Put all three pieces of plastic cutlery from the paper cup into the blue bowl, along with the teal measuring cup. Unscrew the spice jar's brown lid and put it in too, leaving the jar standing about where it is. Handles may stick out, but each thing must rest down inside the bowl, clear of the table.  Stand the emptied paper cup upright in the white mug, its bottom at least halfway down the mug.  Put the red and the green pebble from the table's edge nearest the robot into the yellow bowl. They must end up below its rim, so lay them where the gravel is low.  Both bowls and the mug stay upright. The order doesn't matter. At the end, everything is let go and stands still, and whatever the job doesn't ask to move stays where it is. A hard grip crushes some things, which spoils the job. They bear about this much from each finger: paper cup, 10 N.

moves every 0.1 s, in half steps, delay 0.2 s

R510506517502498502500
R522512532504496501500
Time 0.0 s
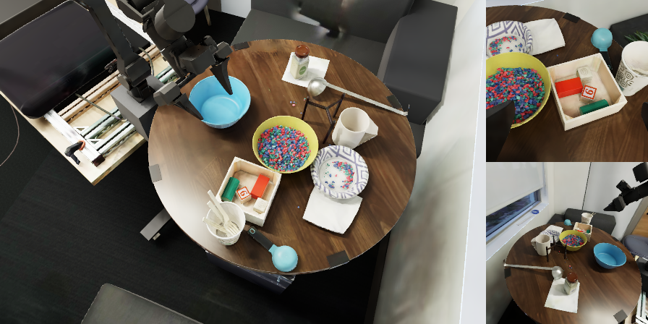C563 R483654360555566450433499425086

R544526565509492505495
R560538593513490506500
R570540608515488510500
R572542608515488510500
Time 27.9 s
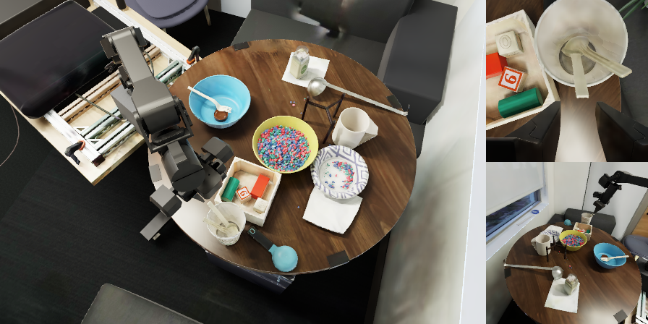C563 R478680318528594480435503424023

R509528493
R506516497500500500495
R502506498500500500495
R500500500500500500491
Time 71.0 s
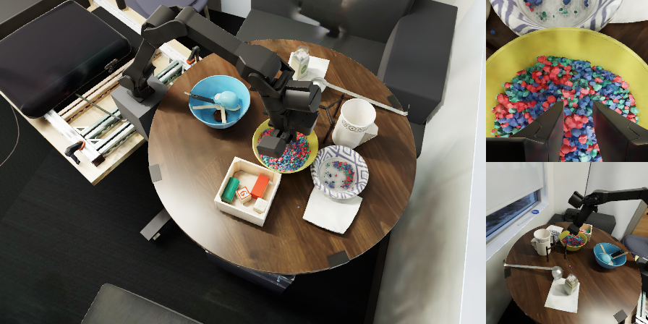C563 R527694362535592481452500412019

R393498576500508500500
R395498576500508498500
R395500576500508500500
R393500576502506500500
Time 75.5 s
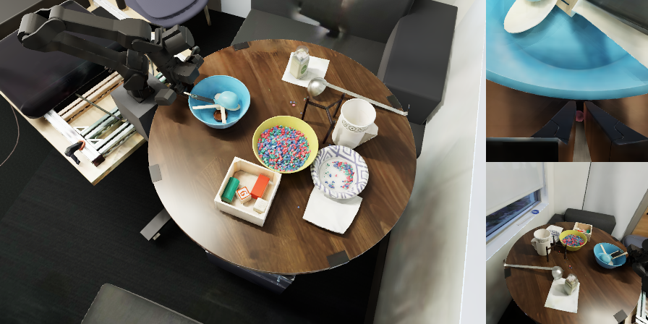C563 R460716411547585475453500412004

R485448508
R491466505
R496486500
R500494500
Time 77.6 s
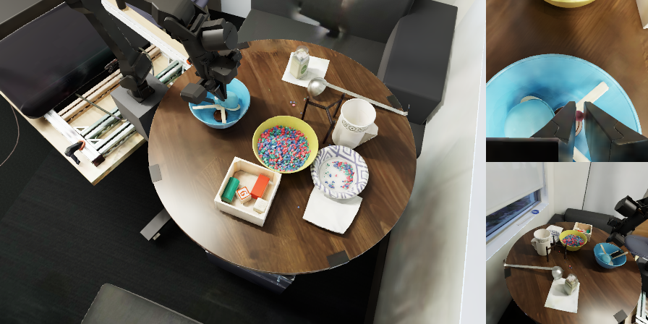C563 R487689389534591477443500418004

R615504417500492500500
R615504417500492500500
R615504417500492500500
R606524426500492504500
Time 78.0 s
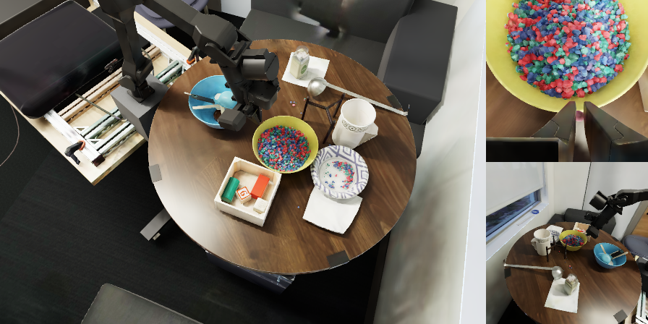C563 R510691372535591478447500415004

R599542433503492506500
R569558455505496507500
R545562472505498507500
R523550487503500506500
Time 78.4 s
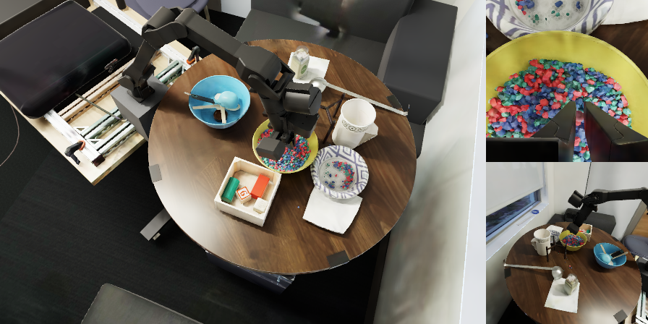C563 R530697358533593481451500413004

R509536495
R502516500
R500506500
hold
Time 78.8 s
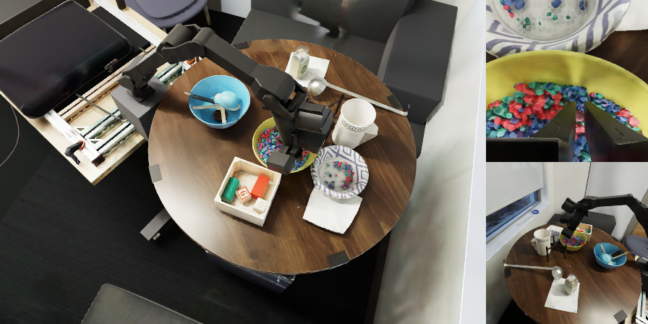C563 R534707355530594483452500412004

hold
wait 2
R500500500500500500517
R500498500500500500517
R502498500500500500510
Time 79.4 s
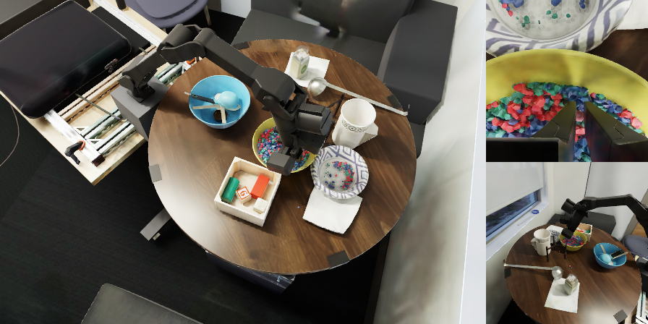C563 R534707355530594484452500412007

hold
hold
hold
hold
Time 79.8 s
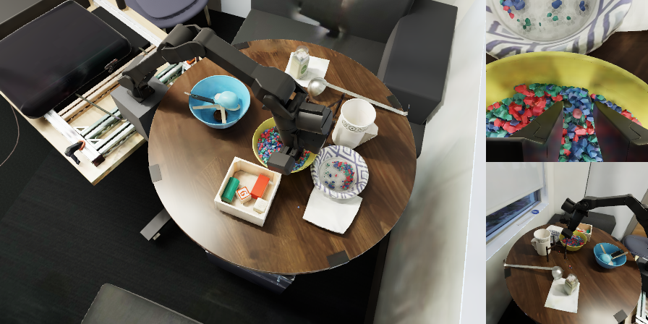C563 R535707355530594483452500412020

R493486505498500498500
R485472508
R467438514497500492500
R454412522495500491500
R445420529495500493500
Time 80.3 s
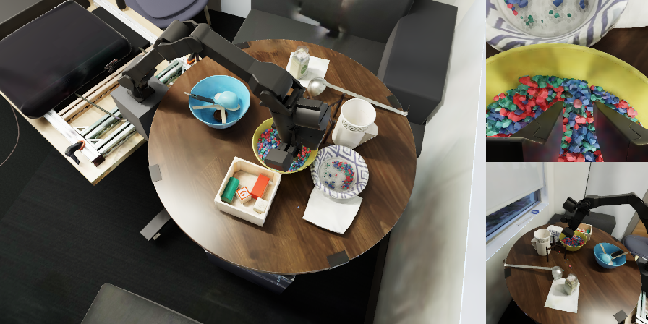C563 R532703357531594483452500412020

R447434529
R458462521
R473474513
R487490506
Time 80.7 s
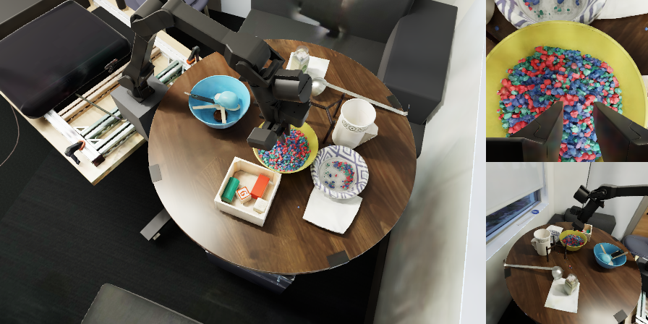C563 R523688362535592480452500413020

R494496503
hold
hold
hold
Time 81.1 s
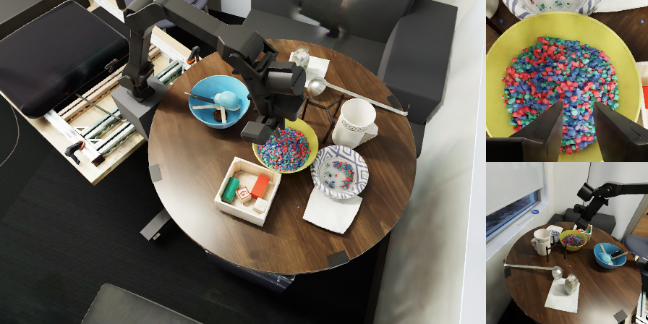C563 R520686363535592480452500412020

hold
hold
hold
hold
